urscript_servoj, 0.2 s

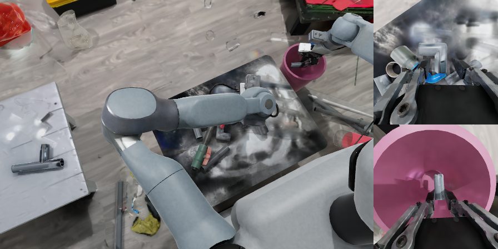R joints -16 23 -39 67 13 -25 -53, 463 -533 188, 15 4 -99, 82 -56 10, 24. L joints 154 79 -97 -108 -143 10 -62, 374 -114 309, 30 -18 -94, -50 -86 0, 53. Camera 132 226 1215, 28 -13 -95, -44 -90 0
servoj([-0.2728, 0.3983, -0.6738, 1.1640, 0.2284, -0.4295, -0.9297]) # right
rq_move(195) # right
servoj([2.6910, 1.3791, -1.6956, -1.8848, -2.5022, 0.1818, -1.0875]) # left
rq_move(122) # left

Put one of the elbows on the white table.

servoj([-0.3092, 0.4561, -0.6840, 1.0781, 0.2341, -0.3870, -0.8853]) # right
rq_move(223) # right
servoj([2.7170, 1.3966, -1.6758, -1.8461, -2.4767, 0.1840, -1.0661]) # left
rq_move(128) # left
